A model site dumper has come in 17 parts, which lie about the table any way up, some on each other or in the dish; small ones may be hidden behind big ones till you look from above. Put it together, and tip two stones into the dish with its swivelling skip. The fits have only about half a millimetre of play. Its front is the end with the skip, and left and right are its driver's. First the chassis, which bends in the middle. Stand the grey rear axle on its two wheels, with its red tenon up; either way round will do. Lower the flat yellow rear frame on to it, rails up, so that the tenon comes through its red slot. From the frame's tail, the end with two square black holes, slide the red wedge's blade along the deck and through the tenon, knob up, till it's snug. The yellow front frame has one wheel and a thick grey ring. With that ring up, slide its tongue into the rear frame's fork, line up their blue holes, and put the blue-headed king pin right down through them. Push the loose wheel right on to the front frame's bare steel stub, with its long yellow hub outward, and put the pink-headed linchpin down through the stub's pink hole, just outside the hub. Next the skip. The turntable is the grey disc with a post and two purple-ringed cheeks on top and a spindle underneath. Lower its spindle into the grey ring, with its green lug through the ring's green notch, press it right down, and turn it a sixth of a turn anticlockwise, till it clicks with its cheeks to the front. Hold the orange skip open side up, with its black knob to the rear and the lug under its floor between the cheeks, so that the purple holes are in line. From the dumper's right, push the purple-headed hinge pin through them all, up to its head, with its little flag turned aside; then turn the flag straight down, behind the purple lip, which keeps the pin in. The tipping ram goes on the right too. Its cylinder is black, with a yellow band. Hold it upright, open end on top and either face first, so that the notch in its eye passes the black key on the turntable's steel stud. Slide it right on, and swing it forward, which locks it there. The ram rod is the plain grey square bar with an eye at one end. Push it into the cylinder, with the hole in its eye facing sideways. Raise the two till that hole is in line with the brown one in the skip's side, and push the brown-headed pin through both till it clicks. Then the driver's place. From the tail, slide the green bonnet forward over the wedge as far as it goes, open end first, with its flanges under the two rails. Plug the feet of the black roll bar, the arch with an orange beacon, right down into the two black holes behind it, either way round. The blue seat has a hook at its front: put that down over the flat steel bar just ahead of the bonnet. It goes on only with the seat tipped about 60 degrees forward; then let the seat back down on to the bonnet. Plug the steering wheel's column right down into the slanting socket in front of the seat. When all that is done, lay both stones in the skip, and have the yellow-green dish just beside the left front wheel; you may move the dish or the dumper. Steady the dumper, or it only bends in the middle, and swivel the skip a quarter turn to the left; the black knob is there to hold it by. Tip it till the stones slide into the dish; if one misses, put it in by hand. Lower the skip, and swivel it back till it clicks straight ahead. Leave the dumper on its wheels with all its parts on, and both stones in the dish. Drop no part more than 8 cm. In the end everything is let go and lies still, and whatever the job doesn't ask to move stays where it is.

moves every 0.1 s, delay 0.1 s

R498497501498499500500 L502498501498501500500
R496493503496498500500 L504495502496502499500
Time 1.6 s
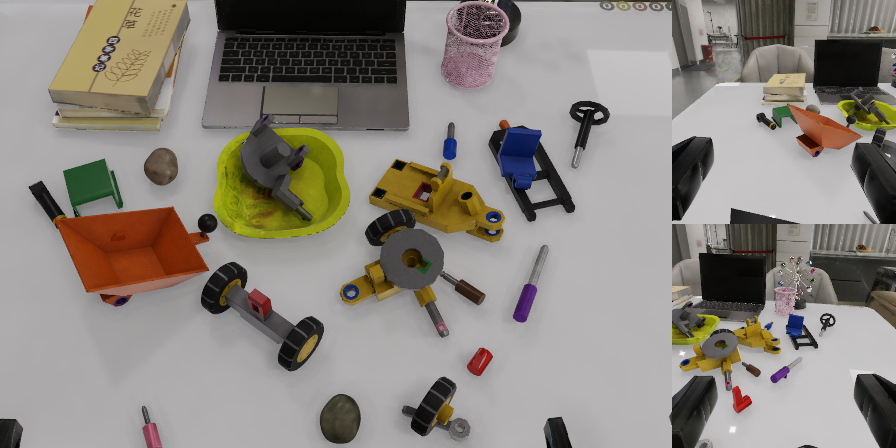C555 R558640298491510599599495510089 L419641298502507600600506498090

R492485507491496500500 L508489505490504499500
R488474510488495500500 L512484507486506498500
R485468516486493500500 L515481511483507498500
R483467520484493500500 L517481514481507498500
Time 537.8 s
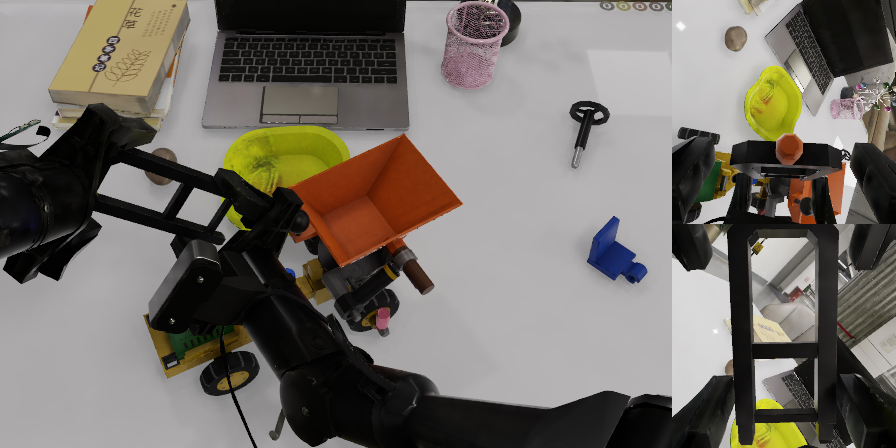C555 R468631345445508583555429543065 L453619344527564572557429542088

L504503505
L503502503
L503501502
L503500501
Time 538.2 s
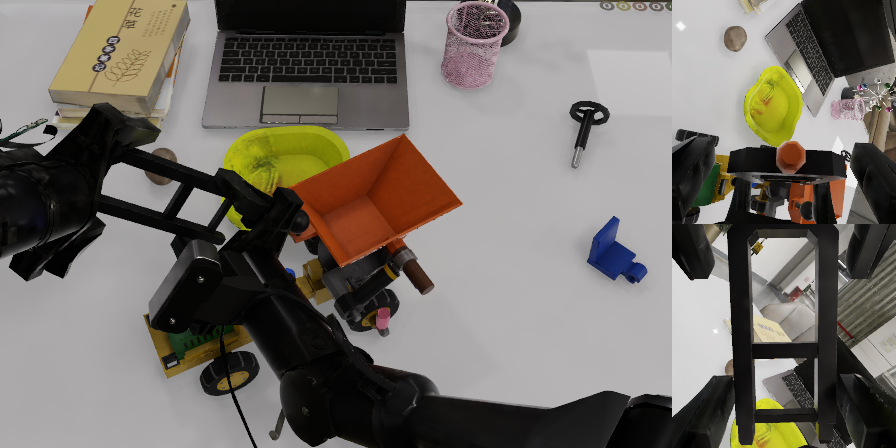C555 R468631345445508583555429543065 L454620345527564572557429542088

L503500501
L502500501
L502500501
L501499501
L501498501
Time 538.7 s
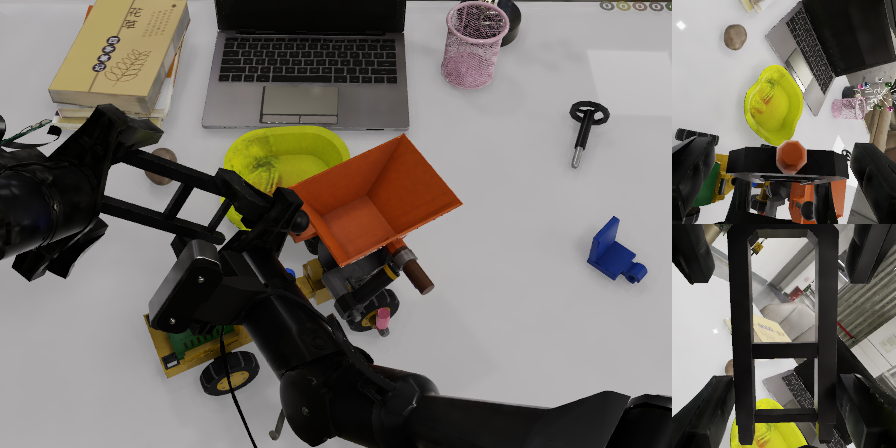C555 R468631345445508583555429543065 L454621345527564572557429542088

L501498501
hold
hold
hold
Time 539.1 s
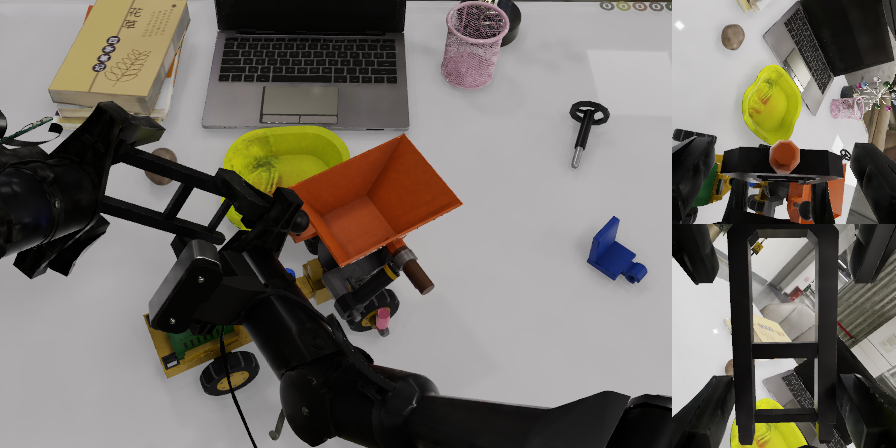C555 R468631345445508583555429543065 L454620346527564572557429542088

L499500499500500500460
L500500500500500500460
L500500500500500500460
L499500500500500500460
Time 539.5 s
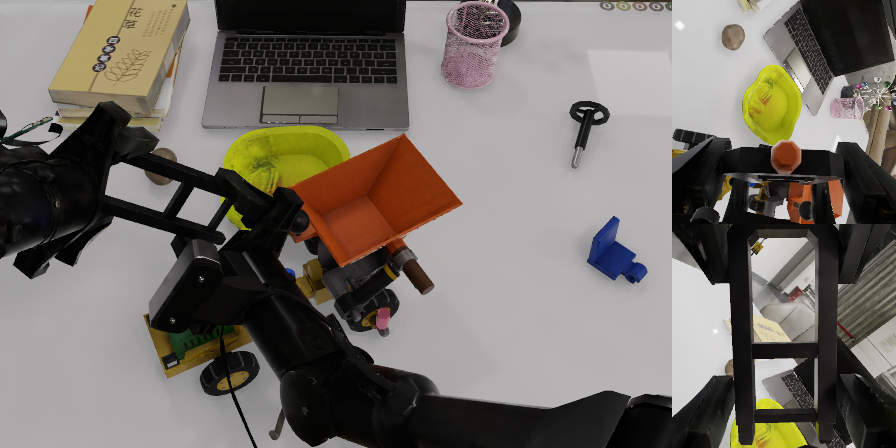C555 R468631345445508583555429543065 L454620346527564572557429542066

L500500500500500500460
L500500500500500500460
hold
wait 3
R500501500500499500514
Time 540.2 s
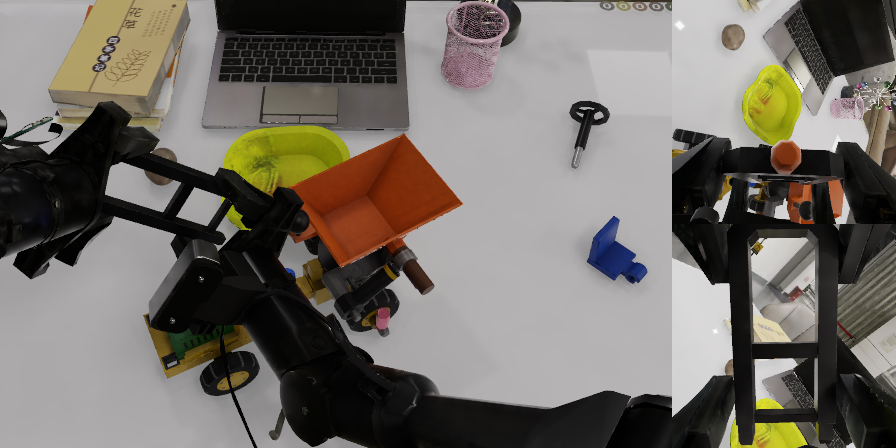C555 R468631345445508583555429543065 L454620346527564572557429542066

R500500500500499500514
R500500500499500500512
hold
hold
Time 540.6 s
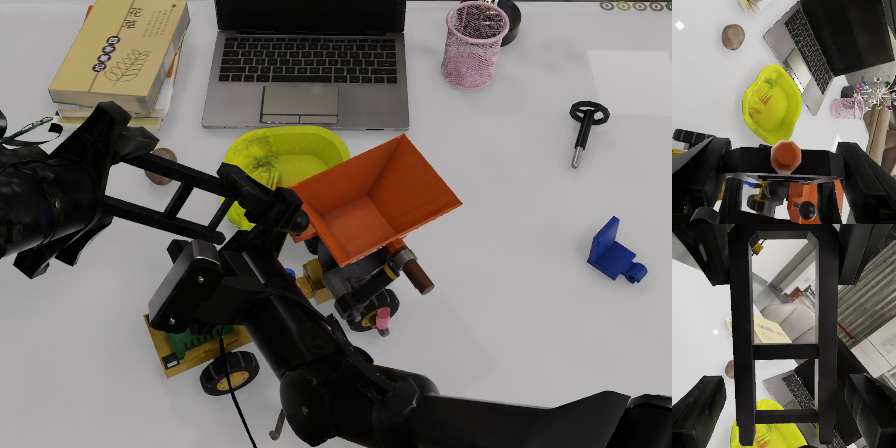C555 R468631345444508583555429544078 L454620346527564572557429542066

hold
hold
hold
hold
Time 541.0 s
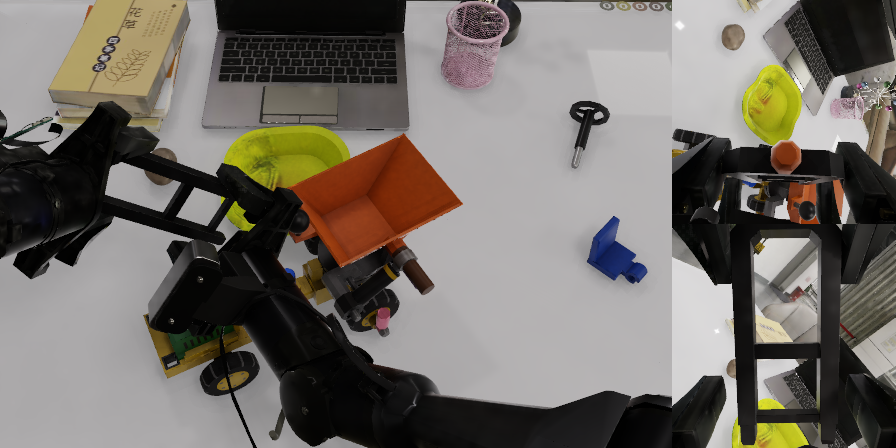C555 R468631345444508583555429544078 L454620346527564572557429542066

R501500499
R504500494
R508500489
R510501484
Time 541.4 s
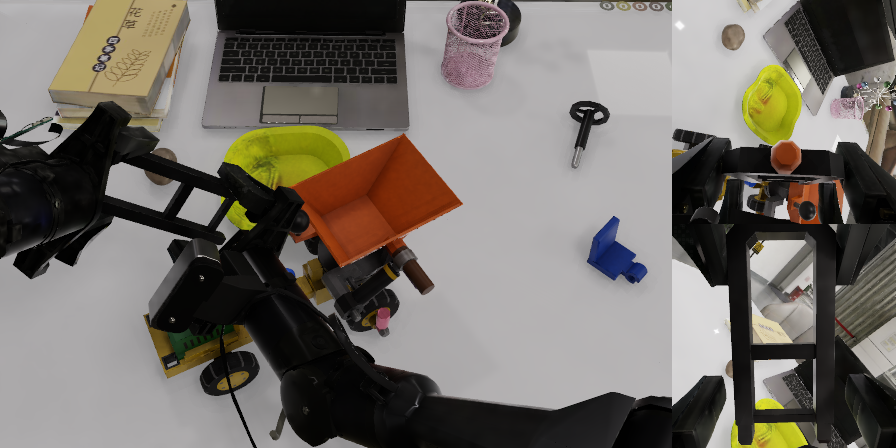C555 R469630344444508583555429544078 L454620346527564572557429542066

R510502484
R510502486
R508503489
R507503491
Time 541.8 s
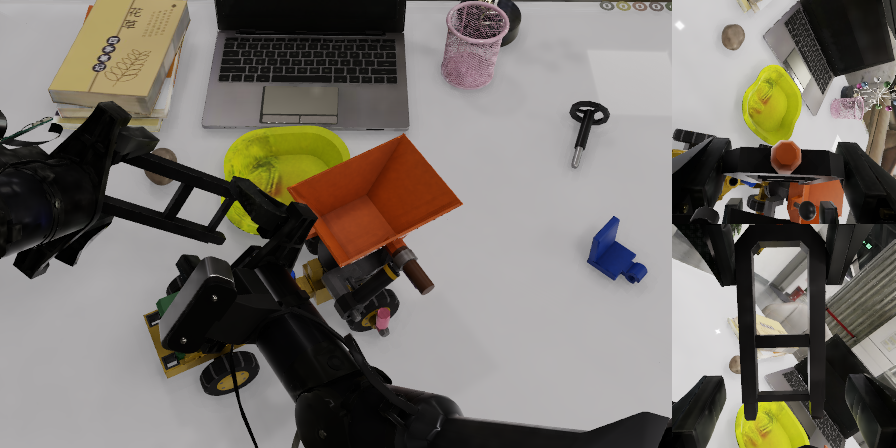C555 R472629340444508583555429544078 L454620346527564572557429542066

R505504494
R505504494
R505505493
R506505491
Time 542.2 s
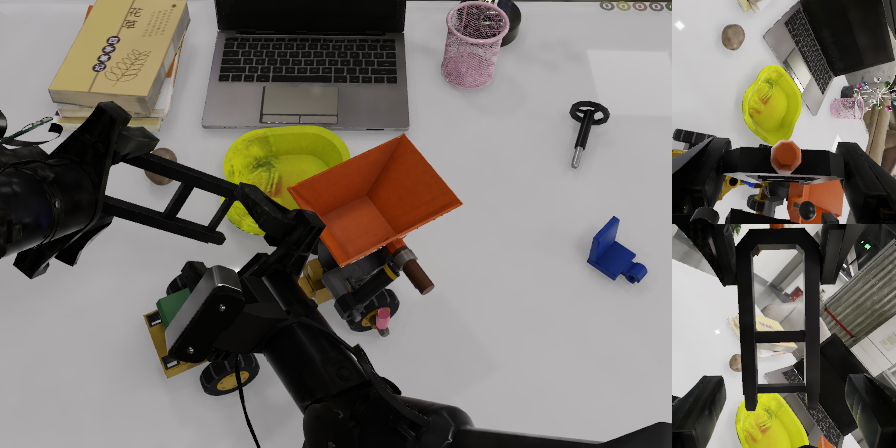C555 R473629337444508583556430544078 L454620346527564572557429542066

R505505494
R503505497
R502505499
R501506499
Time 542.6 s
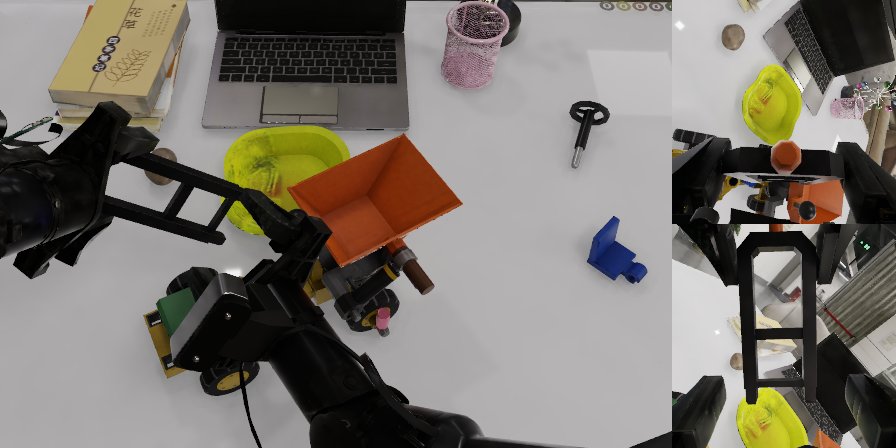C555 R474628336444508583556430544078 L454620346527564572557429542066

R501506499
R501507499
R501506499
R500505499
R499504500
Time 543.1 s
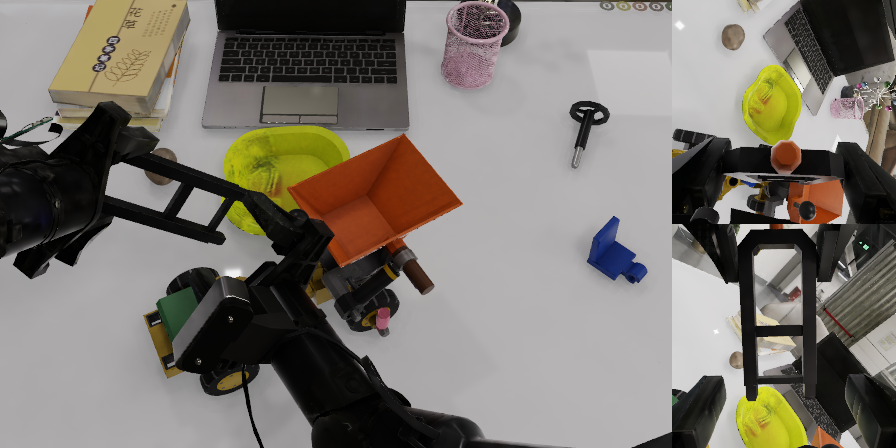C555 R475629336445507583556429543078 L454620346527564572557429542066

R499503500
R499503500
R499503500
R499502500
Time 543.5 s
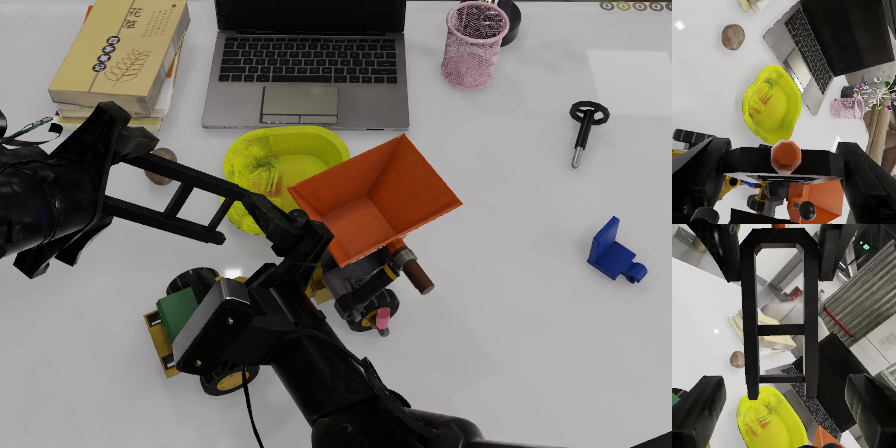C555 R475629336445508583555429544078 L454620346527564572557429542066

hold
hold
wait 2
R504493502500499501500 L499499500500502502490
R507487504500498501500 L498498500501504504490
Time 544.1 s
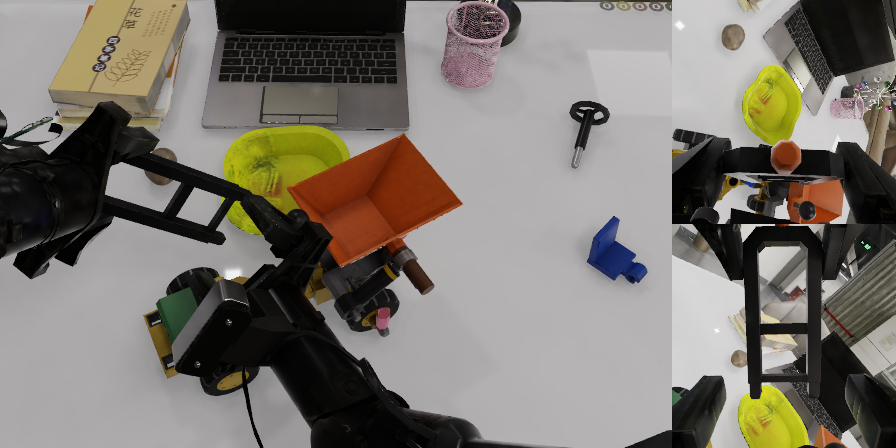C555 R474630335445508583555429544078 L454620346527564572557429541066

R515476506499496502500 L497495500502507508490
R522466507499495502500 L496494500502510510490
R522468506498496502500 L496494500501509509490
R521471502496494499500 L496493499502512511490
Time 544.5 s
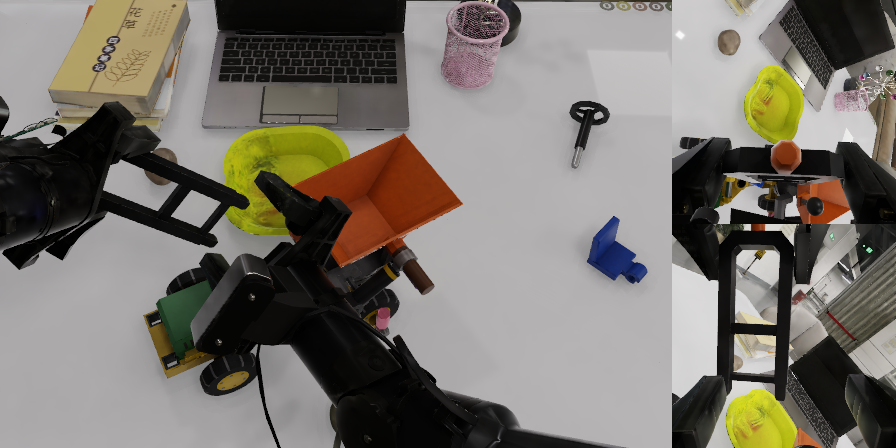C555 R479623337442508581555430546078 L454619346528565571566433535066

R519473499494493497500 L496492499502515513490
R505480491492490495500 L496490498503518515490
R491488484490488494500 L497489498503519515490
R480499477487488492500 L498488497504519514490
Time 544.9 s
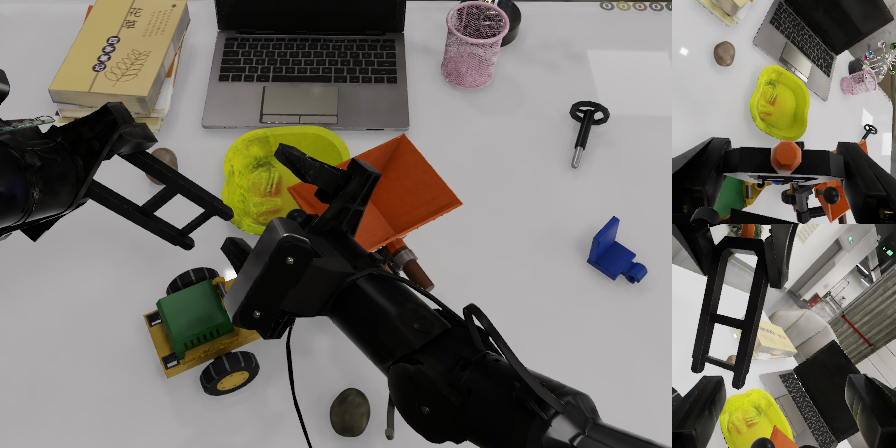C555 R483616336435515575547431555078 L452616346530567568580443520066

R476506473485488490500 L499488496504519514490
R477507471485489489500 L500489495504519512490
R481507470485490489500 L501489495504518511490
R487506470486492488500 L501490495504518510490
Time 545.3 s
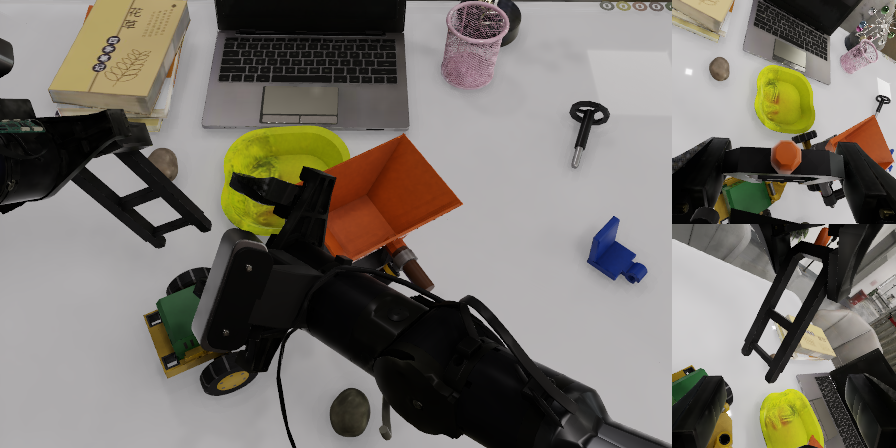C555 R475618328429534562530436570078 L451612345533568565590456500066

R491506470486494486500 L502490494504517509490
R498505472487497484500 L503490494505517509490
R503504473488499483500 L504489494505517508490
R509503474489501483500 L504488493505518508490
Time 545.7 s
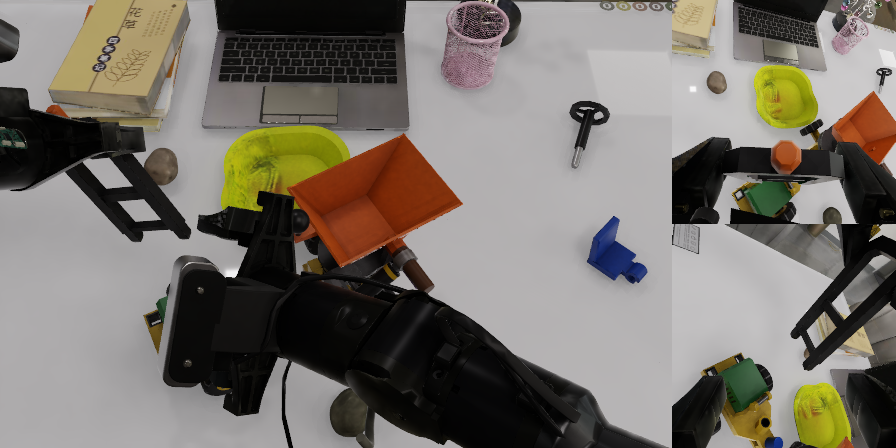C555 R472620318432553550514442580078 L451608344537568563593469480066

R514502476489503482500 L504488493505518507490
R521499479490506482500 L505488492506519507490
R526497481491508482500 L506487492507520507490
R531495483493511482500 L507488490507521507490
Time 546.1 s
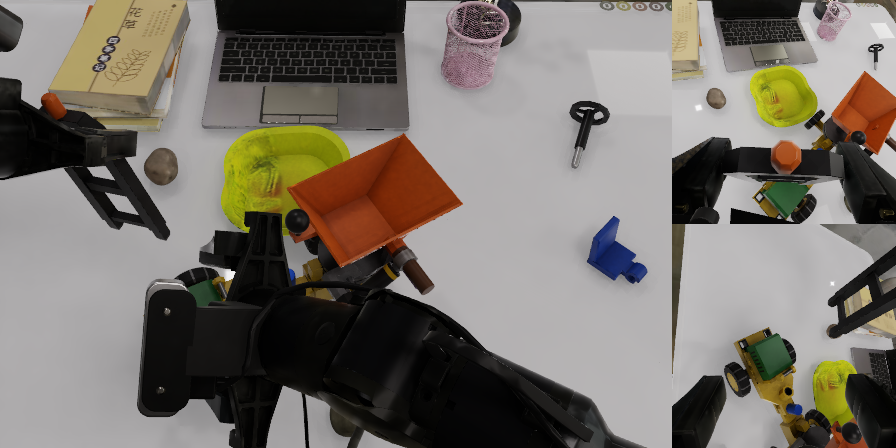C555 R475620311444569546505448585078 L450604343541568561590482460066

R534494485494513481500 L507489490507522507490
R529500486496514483500 L509502487505523507490
R523507487497515484500 L510513485503523506490
R507521487498514487500 L512527483500522504490
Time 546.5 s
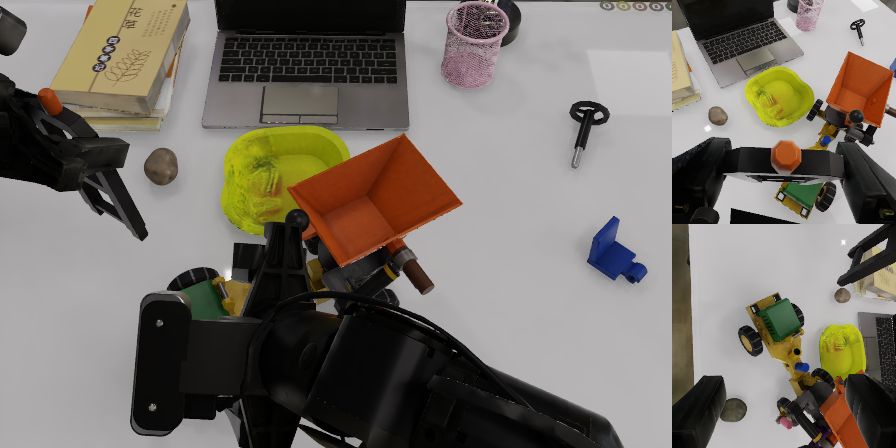C555 R482617305460579547507451587078 L451602342546568557580497439066

R495532488499513489500 L512536480498521503490
R493533492500510491500 L511531482497517501490
R493534491502508491500 L511528481498516499490
R494533491503507492500 L511524480499515498490
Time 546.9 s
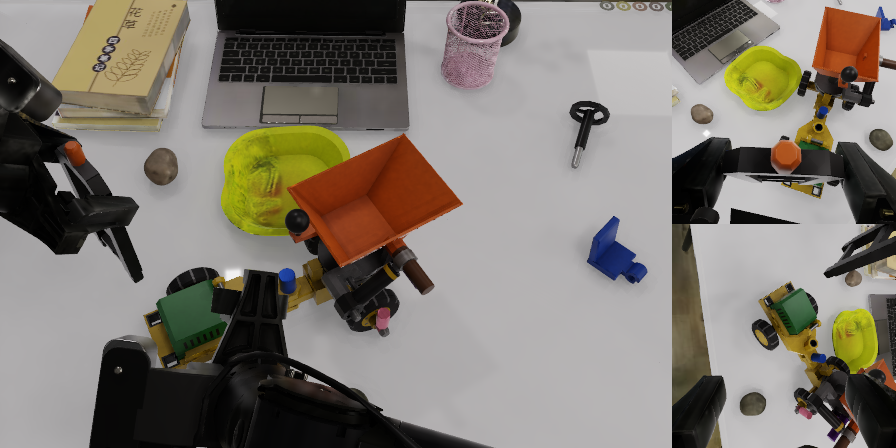C555 R478623300469581550512451587078 L452614338551572547565503424066

R493531492503507493500 L511522480499514497490
R498523497503506493500 L511512484499510496490
R503517500503505493500 L511508485499508495490
R507513502503505493500 L511508484498508494490
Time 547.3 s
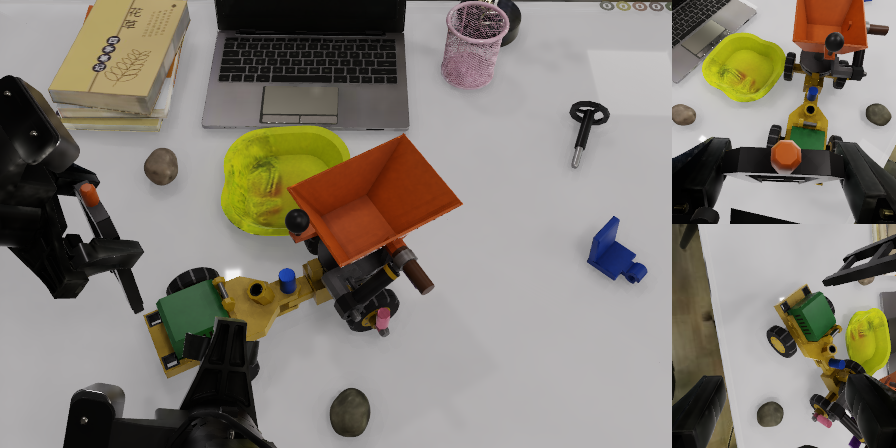C555 R473631296472581552514450586078 L452622334554574540555506416066

R508512503503504493500 L511508483498508494490
R509511503503504493500 L510507484497508494490
R510510504503504493500 L510505485497506494490
R510509504503504493500 L510503486497505494490
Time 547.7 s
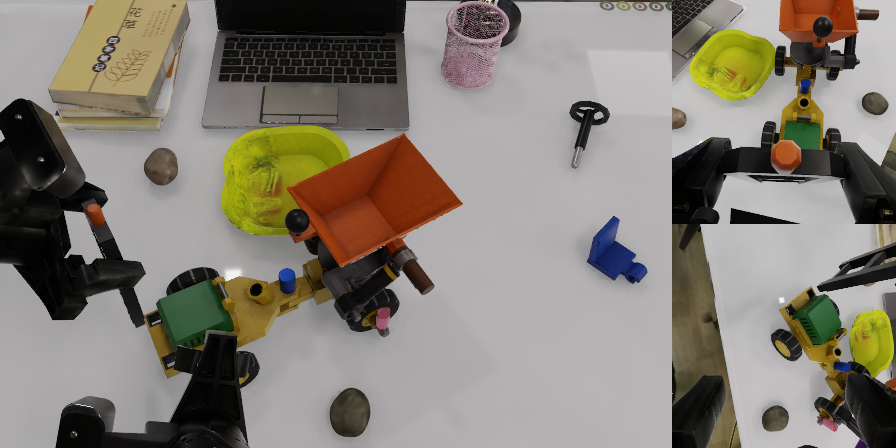C555 R471633295472580552515450585078 L452626332556574537549507413066

R512508505503504493500 L511503486497505493490
R513507506503504493500 L511502485497505493490
R513506506503504493500 L511502485497505493490
R513506506503504493500 L511500487496504493490
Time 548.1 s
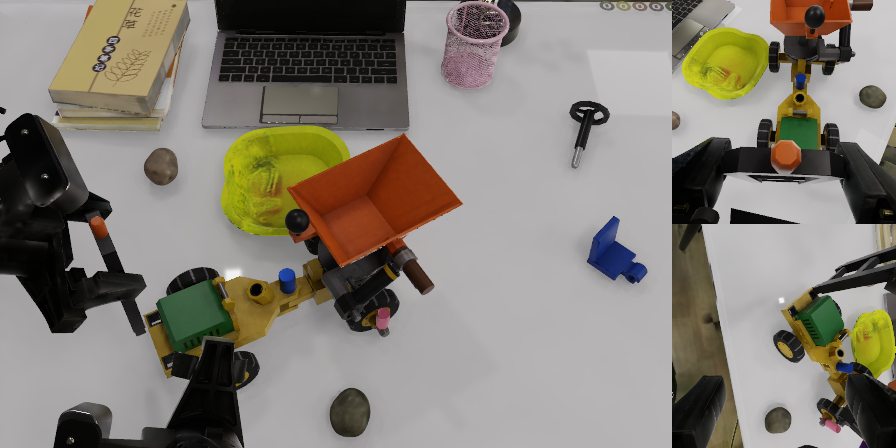C555 R470634294472580553515450585078 L453628331557574536545508411066

R513505506503504493500 L510498488496503493490
R513505506502503493500 L510496489496502493490
R510503504501503495500 L510496489496502493490
R507502502501502497500 L510496489496502493490
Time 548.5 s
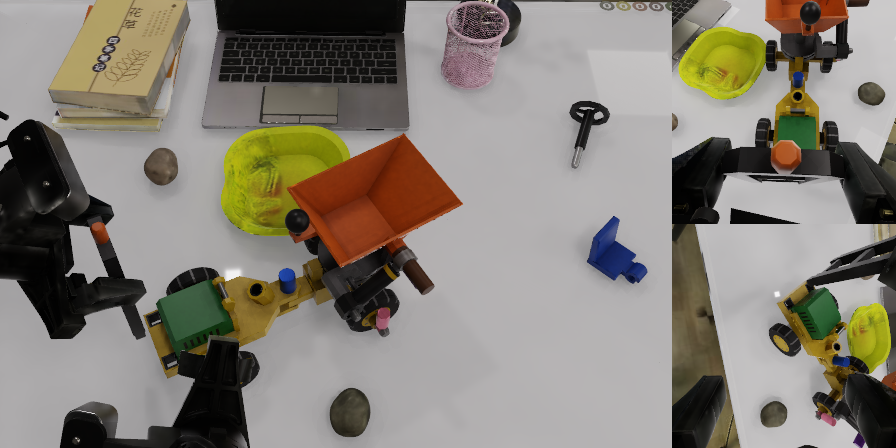C555 R472635295476580555515448584078 L453629331557574535544509411066

R504501502 L510496489496502493490
R502501501 L509497490496502494490
L507497492497502495490
L504499495498502497490
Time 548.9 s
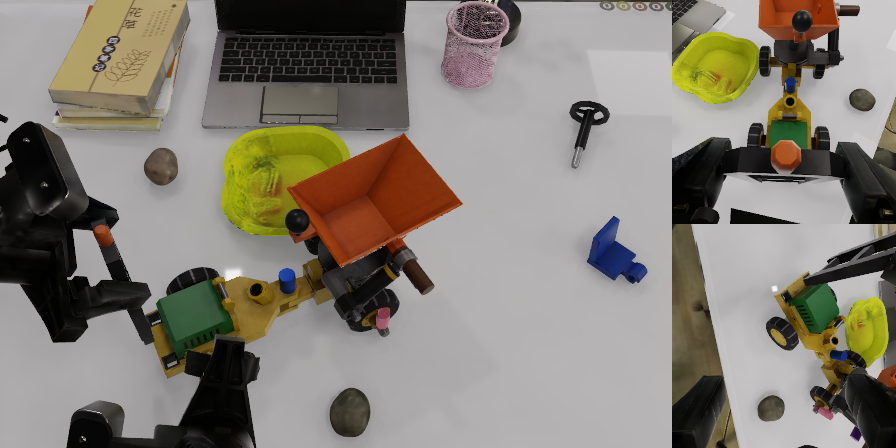C555 R474635296478580556515447583078 L455628329561572534544505410066

L502500497
hold
hold
hold
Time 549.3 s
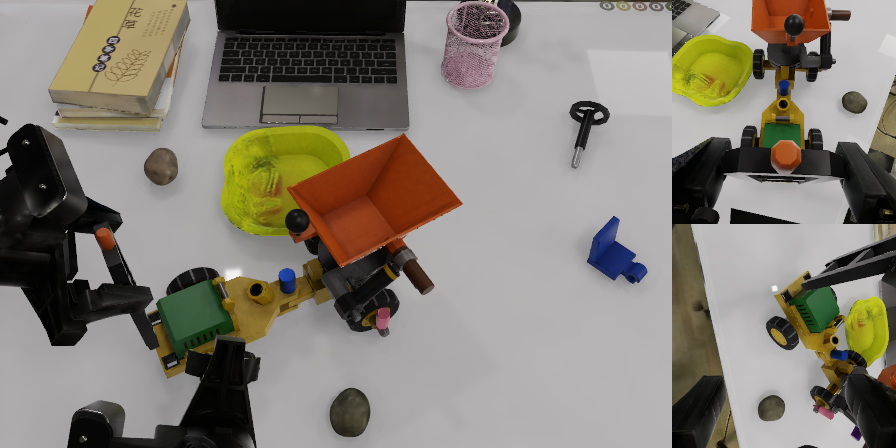C555 R474635296478580556515447583078 L455628328563571532543503410066

hold
L500503501
L500506501
L501513502499500500490
L501517504
L500514505
L501515506
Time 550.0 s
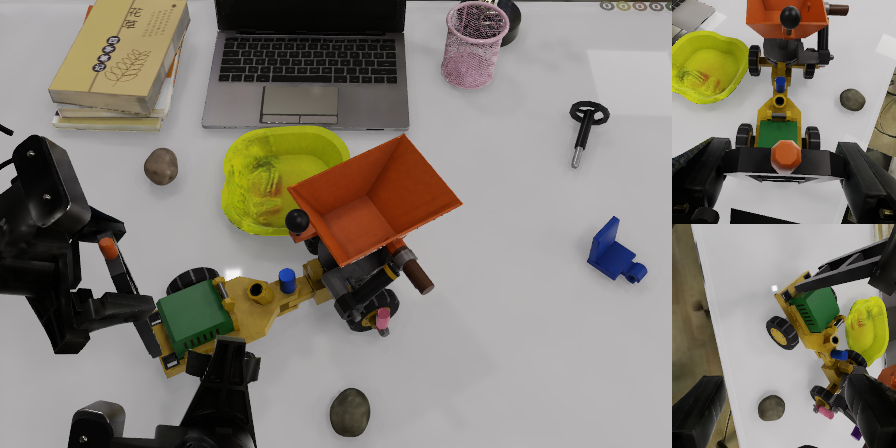C555 R474635296478580556515447583078 L456631327563571531542502409066

L501515506499499500490
L502515506
L501513505
L502512505
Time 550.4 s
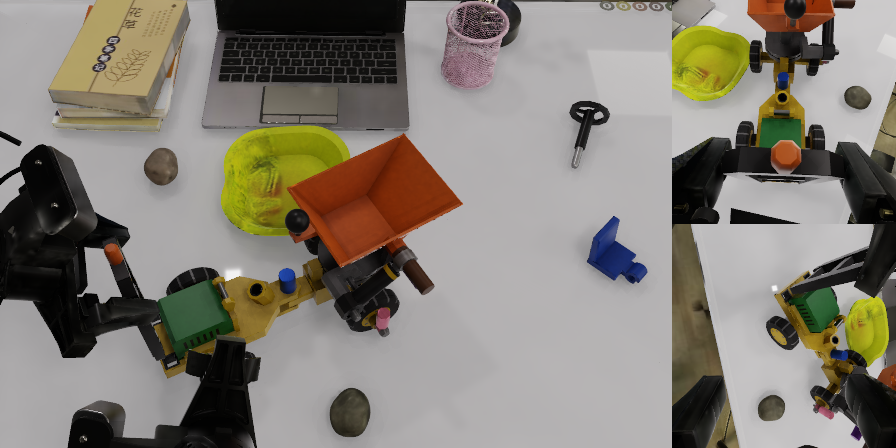C555 R474635296478580556515447583078 L455634328563571531543502410066

L503512504
L503511504
L503510503
L503509502
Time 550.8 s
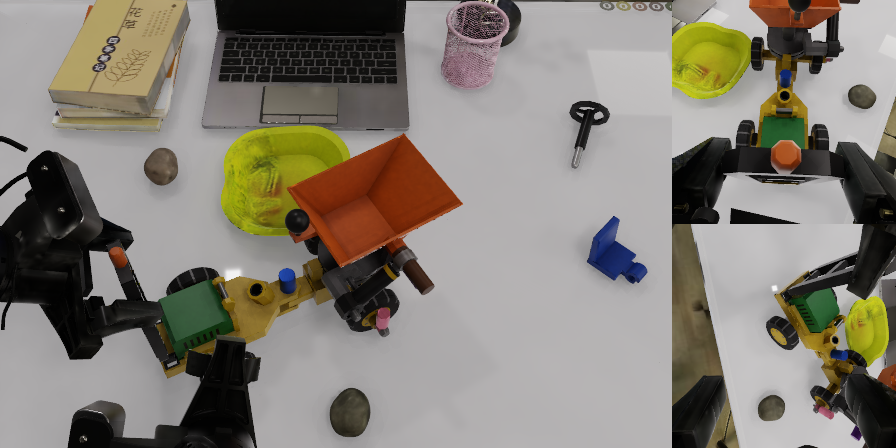C555 R474635296478580556515447583078 L456636329563571532543502410066

L502507502
L502506502
L502505501
L502505501
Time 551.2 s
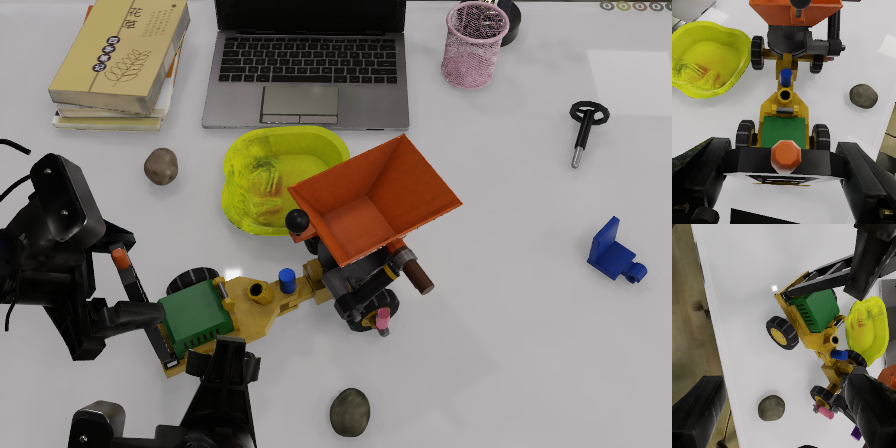C555 R474635296478580556515447583078 L456637329563571532543502410066

L502505501
L502504501
L501503501
L501502501
hold
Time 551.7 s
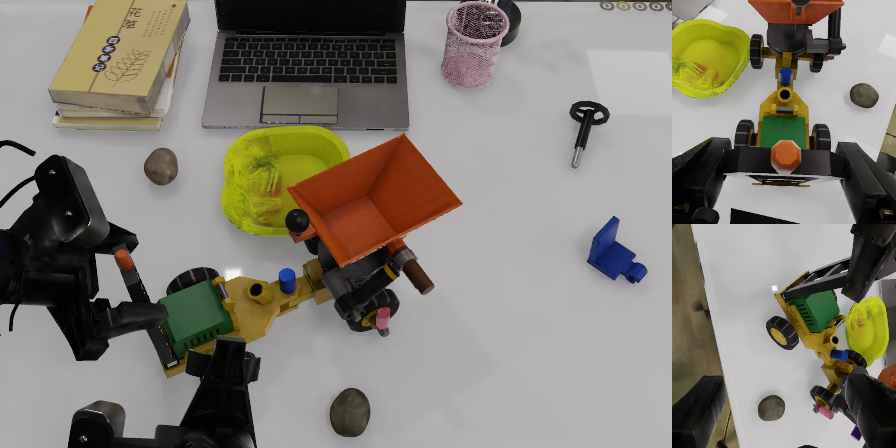C555 R474635296478580556515447583078 L456638329563571531543502410066

hold
hold
hold
hold
L500500500
hold
hold
hold
hold
hold
hold
hold
hold
hold
hold
L500500499
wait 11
L501499500
hold
L501501500
L501502501499500499490
L501504501
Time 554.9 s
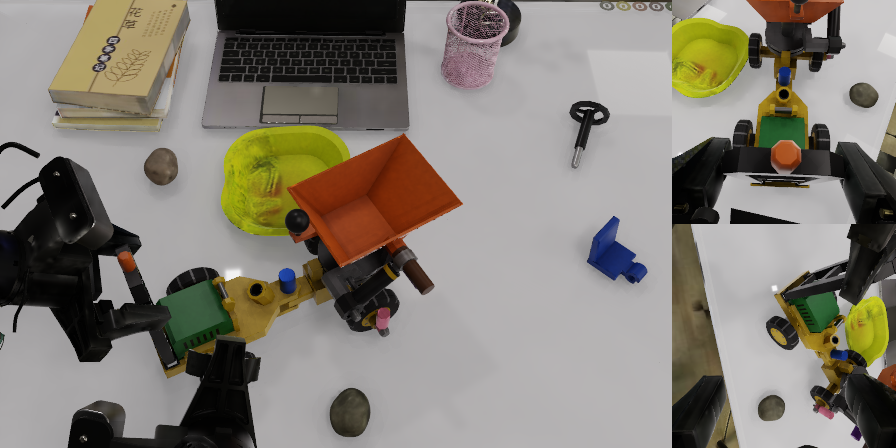C555 R474635296478580556515447583078 L457639329563571531543501410066

L501506501
L500508500
L500508501
L500507501
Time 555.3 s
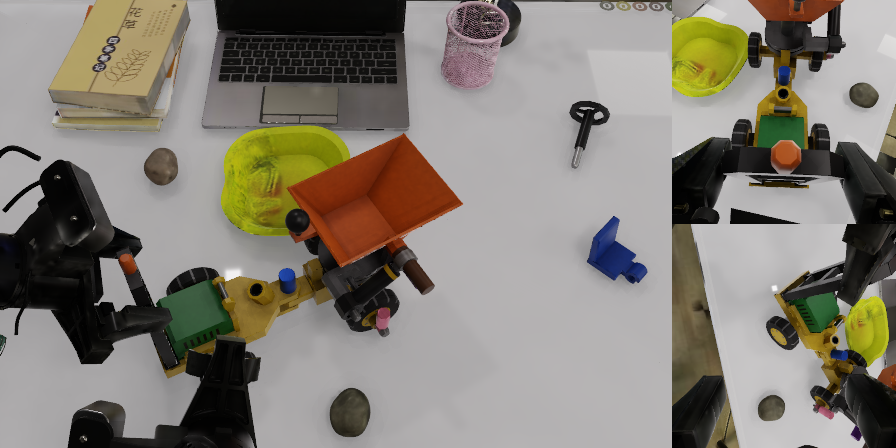C555 R474635296478580556515447583078 L457640329563571531543501410066

L500505501
L500505501
L500504501
L500504501
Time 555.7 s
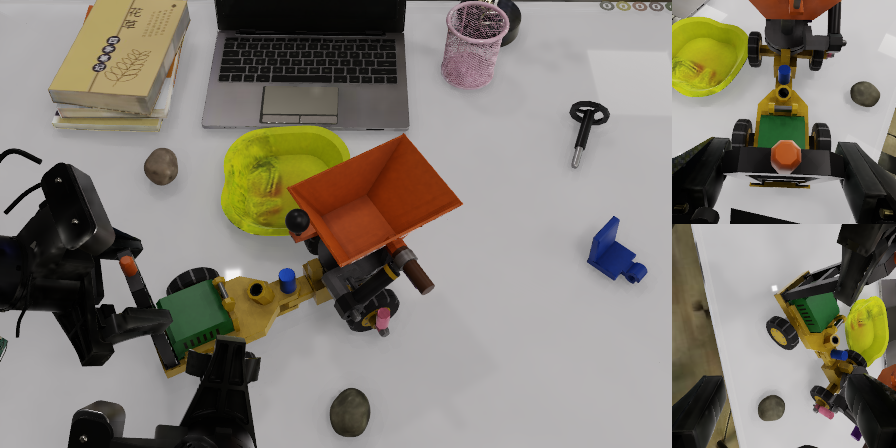C555 R474635296478580556515447583078 L457640329563571531543502410066

L500503501
hold
hold
hold
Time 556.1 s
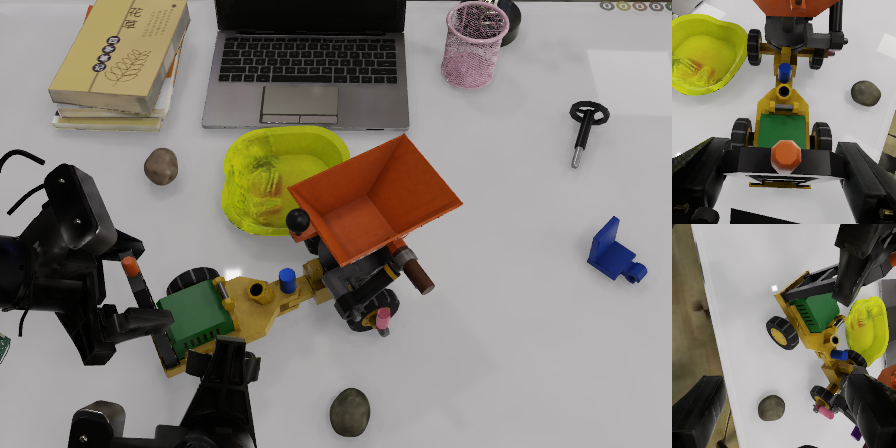C555 R474635296478580556515447583078 L457641329563571531543501410066

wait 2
L500502500
L500504499
L499506499
L500508499
L500506499
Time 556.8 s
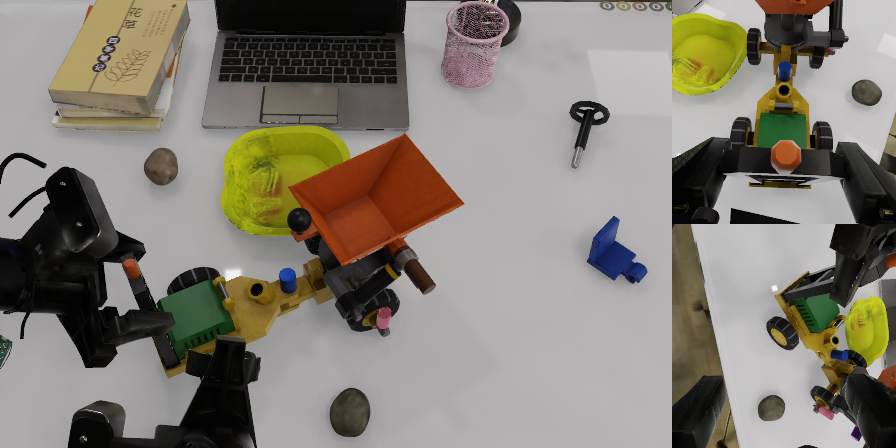C555 R474635296478580556515447583078 L457642329563571531543501410066

L500503499
L500501499
hold
hold
L500501499500500500514
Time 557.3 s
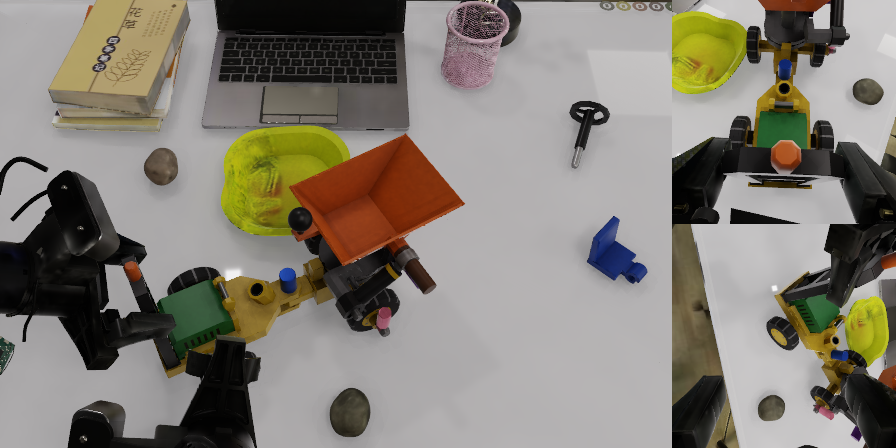C555 R474635296478580556515447583078 L457643329563571531543501410066

L500501499500500500510
L500501500500500500508
hold
hold
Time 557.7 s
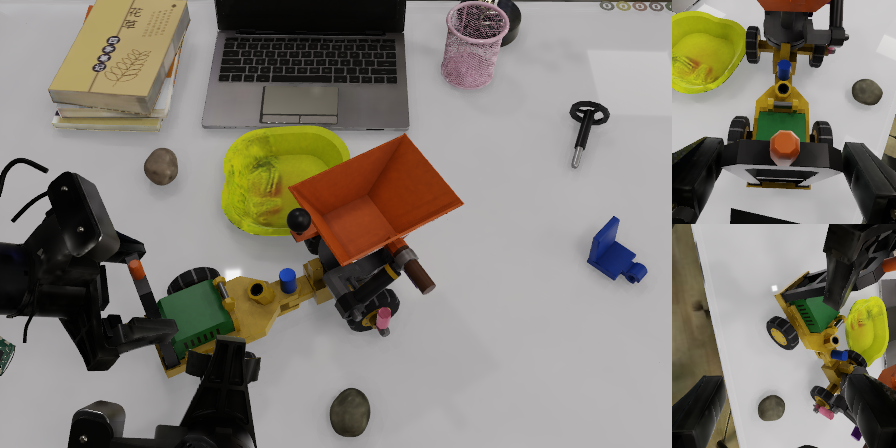C555 R474635296478580556515447583078 L457643329564571531543501410075

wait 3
L496497498
L493494497
L486486493
L481478488
L482476488
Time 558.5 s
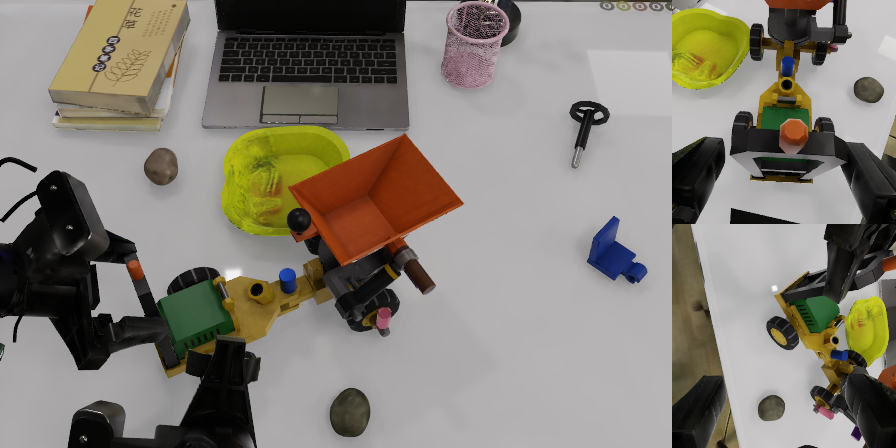C555 R474635296478580556515447583078 L454642329563571531544500410075

L486479489
L492486493
L496491495
L499494497
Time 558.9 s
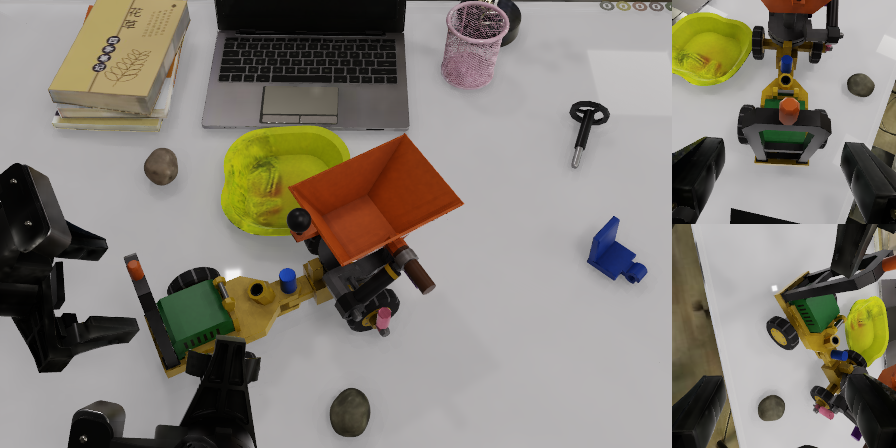C555 R474635296478580556515447583078 L450637326563571531543501410075

L499495498
L499495498
L499495498
L500496498
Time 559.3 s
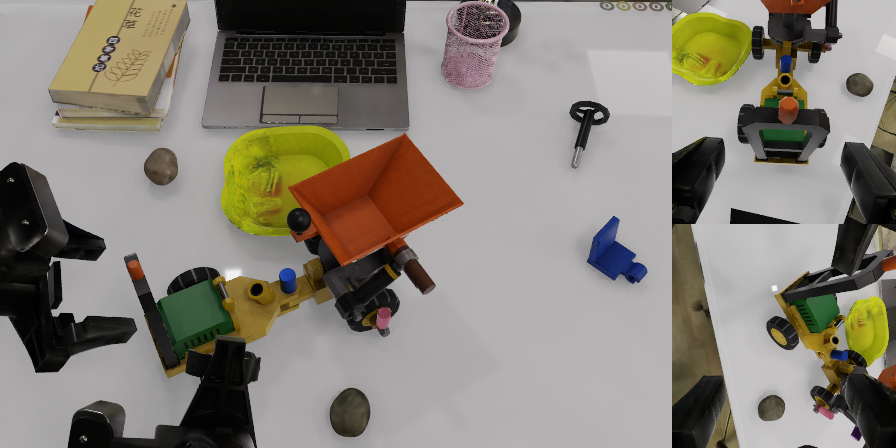C555 R474635296478580556515447583078 L450637326563571531543501410075

L500498499
hold
hold
hold
